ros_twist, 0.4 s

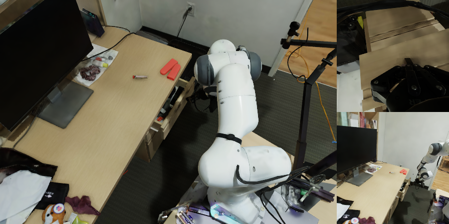R 449 -414 -164, 63 22 -74, -3 97 26, 1. Camera 8 326 1092, 33 -41 -85, -79 -61 -1

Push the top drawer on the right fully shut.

twist: {linear: {x: 0.110, y: 0.018, z: -0.003}, angular: {x: -0.01, y: -0.21, z: -0.06}}
gripper: {position: 0.000}
